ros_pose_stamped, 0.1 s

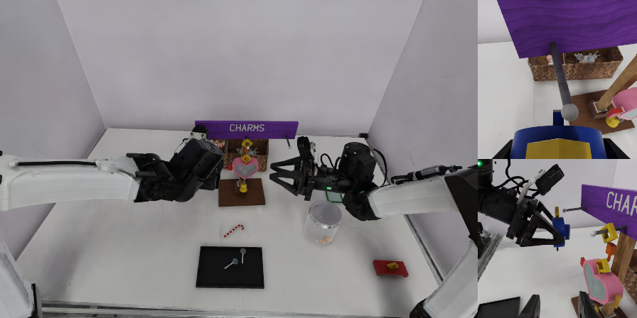R 315 -104 221, 19 98 -3, 98 -19 -3, 30. L 347 83 205, 86 -7 -51, -10 -99 -3, 68. Camera -163 -11 691, 75 0 -67, 2 -100 2
right_pose: {position: {x: 0.3152, y: -0.1039, z: 0.2208}, orientation: {x: -0.561, y: -0.448, z: -0.528, w: 0.452}}
right_gripper: {position: 0.0300}
left_pose: {position: {x: 0.3475, y: 0.0832, z: 0.2053}, orientation: {x: 0.868, y: -0.052, z: 0.494, w: 0.013}}
left_gripper: {position: 0.0679}

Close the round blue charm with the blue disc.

right_pose: {position: {x: 0.3195, y: -0.1028, z: 0.2247}, orientation: {x: -0.559, y: -0.436, z: -0.549, w: 0.443}}
right_gripper: {position: 0.0295}
left_pose: {position: {x: 0.3429, y: 0.0791, z: 0.2100}, orientation: {x: 0.858, y: -0.007, z: 0.514, w: -0.015}}
left_gripper: {position: 0.0550}
